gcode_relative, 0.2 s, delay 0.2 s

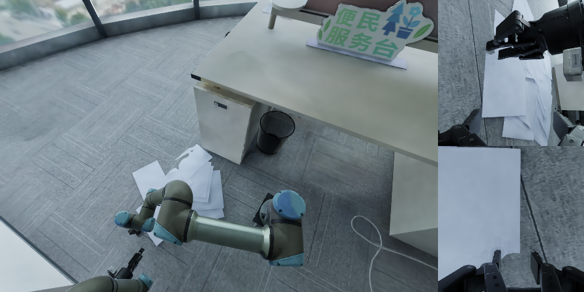R 638 121 28, 0 -1 -100, 23 97 -1, 41. L 513 213 113, 18 -86 -47, -10 -49 86, 88. Camera 114 -1 1365, 30 -43 -85, -83 -56 0

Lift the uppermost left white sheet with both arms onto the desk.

T1 G91 G1 X-0.4 Y-0.5 Z-2.1 A0.0 B0.0 C0.0 S40.5
